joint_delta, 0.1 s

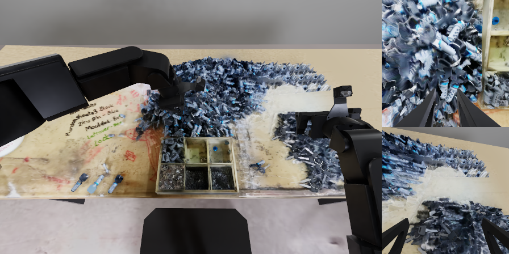R joints 8 19 -11 -110 -12 5 49, 511 -352 140, 82 -12 -56, -2 -98 18, 99. L joints 59 -26 -79 77 55 -39 -61, 555 63 106, 0 -28 -96, -100 0 0, 28. Torso joints 18. Base. Camera 217 23 567, 50 1 -87, 1 -100 0

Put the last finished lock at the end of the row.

L497504499497495501505502
